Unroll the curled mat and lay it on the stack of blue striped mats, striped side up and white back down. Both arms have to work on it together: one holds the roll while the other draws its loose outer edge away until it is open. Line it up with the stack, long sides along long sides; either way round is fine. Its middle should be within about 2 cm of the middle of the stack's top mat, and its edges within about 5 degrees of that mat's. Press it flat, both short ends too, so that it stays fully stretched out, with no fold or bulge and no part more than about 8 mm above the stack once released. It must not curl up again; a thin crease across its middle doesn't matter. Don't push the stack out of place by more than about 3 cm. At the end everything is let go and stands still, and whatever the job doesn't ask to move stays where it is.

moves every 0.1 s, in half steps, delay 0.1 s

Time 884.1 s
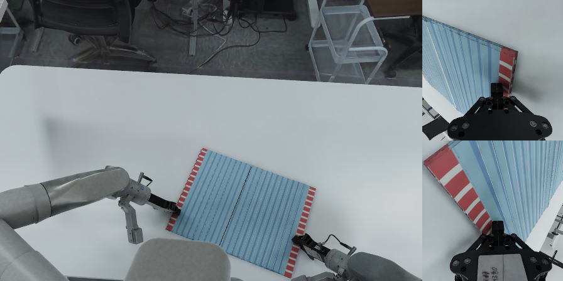C561 R566791322448566554454425548000e613676254 L477792343565576491429565527000e378703309

hold
hold
hold
hold
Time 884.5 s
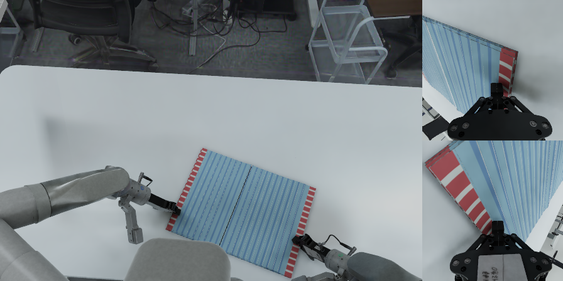C561 R566791321448567553454425548000e613676254 L477792343565576491429565527000e378703309

hold
hold
hold
hold
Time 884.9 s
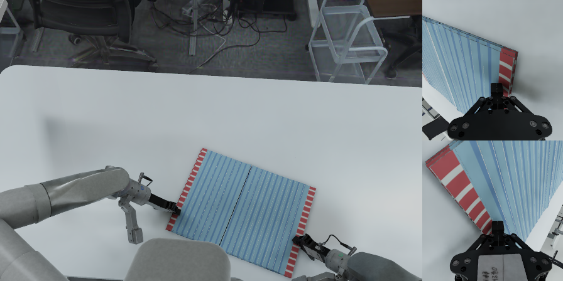C561 R567791321448567553454426548000e613675254 L477792343565576491429565527000e378703309

hold
hold
hold
hold
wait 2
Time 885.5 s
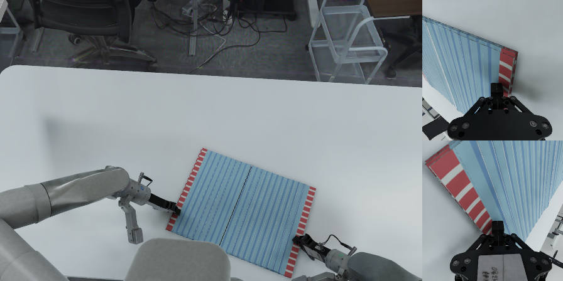C561 R567791321448567554454426548000e613675254 L477792343565576491429565527000e378703309

hold
hold
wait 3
L500504500
L500506500
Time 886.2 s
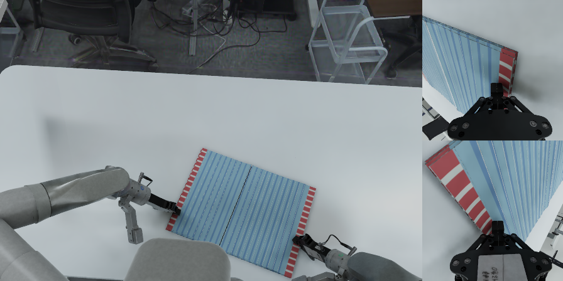C561 R567791321448567554454426548000e613675254 L477792343565576491429565527000e378703309

L500510500
L500500500
L500500500
hold
